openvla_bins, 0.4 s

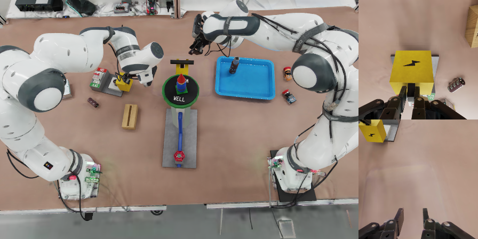R 67 -366 1156, -52 25 82, 13 -92 36, 30. L -288 -224 1160, -57 15 81, -26 90 -35, 13. Camera 1120, -2 -37 -93

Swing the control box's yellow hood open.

128 128 128 128 128 128 92 128 128 128 127 128 128 158
